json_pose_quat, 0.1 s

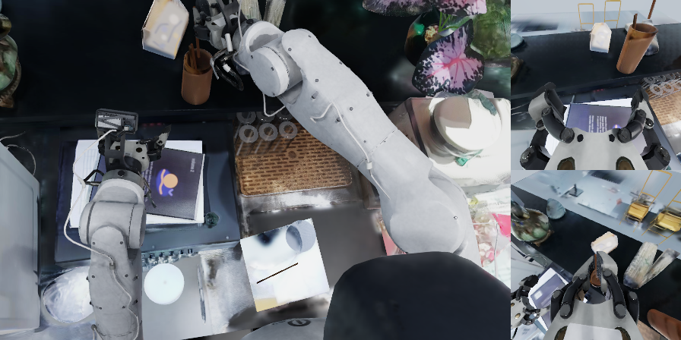R 705 106 466, 77 49 -42, 54 -84 0, 3. L 561 236 295, 95 -16 -27, -16 -99 2, 120. Camera 163 188 1072, 33 -23 -92, -13 -97 20
{"right": {"position": [0.705, 0.106, 0.466], "rotation": [0.151, -0.809, -0.236, -0.518], "gripper": 0.003}, "left": {"position": [0.561, 0.236, 0.295], "rotation": [0.057, 0.796, -0.058, 0.599], "gripper": 0.120}}

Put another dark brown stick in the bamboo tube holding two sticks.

{"right": {"position": [0.701, 0.104, 0.439], "rotation": [0.150, -0.810, -0.236, -0.516], "gripper": 0.000}}
